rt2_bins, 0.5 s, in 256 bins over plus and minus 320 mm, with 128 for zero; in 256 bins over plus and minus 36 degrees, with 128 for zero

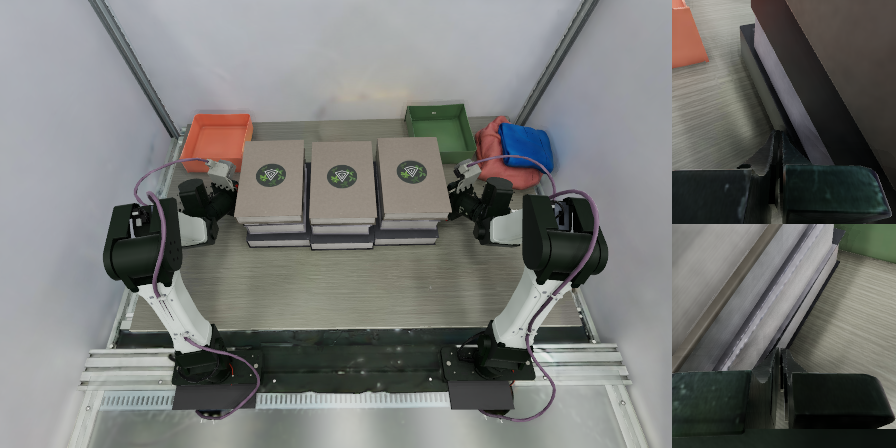R 432 -251 37, 76 54 -36, 51 -84 -19, 0. L 455 281 38, 81 -46 -36, -41 -89 21, 0. Camera -112 24 853, 50 1 -87, -1 -100 -2

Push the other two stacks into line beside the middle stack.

0 124 99 134 105 130 99 201 121 154 135 146 133 145 200
